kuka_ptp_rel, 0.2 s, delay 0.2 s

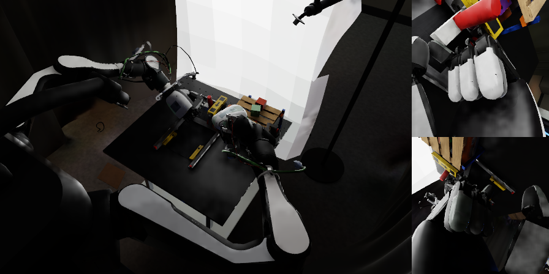R joints -9 -38 48 46 -24 -129, 386 -170 133, -25 23 -94, -68 -74 0, 52, tips 35 109 72, 37 33 78, 23 74 6, 39 72 -7, 54 70 -19. L joints 25 -90 118 110 -72 69, 576 60 42, 58 -2 -81, -51 -79 -35, 0, tips 36 -86 70, 35 -60 71, 19 -74 13, 34 -73 -1, 49 -73 -14. Camera -164 -429 899, 55 34 -77, 53 -85 0

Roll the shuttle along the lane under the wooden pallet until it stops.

R: GRIP(56.1)
L: PTP_REL {A1 0.16, A2 -0.15, A3 0.23, A4 -0.14, A5 -0.02, A6 0.17}
L: GRIP(0.1)
